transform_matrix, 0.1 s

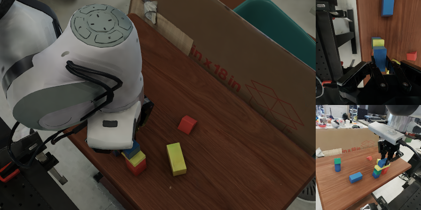R 476 23 97, 0 0 -100, 100 3 0, 30. Camera 328 -243 792, 31 36 -88, 75 -66 0
matrix: -0.031 1.000 0.000 0.476 1.000 0.031 0.001 0.023 0.001 0.000 -1.000 0.097; gripper: 0.030

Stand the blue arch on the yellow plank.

matrix: -0.029 1.000 -0.001 0.474 1.000 0.029 0.000 0.023 0.000 -0.001 -1.000 0.096; gripper: 0.050
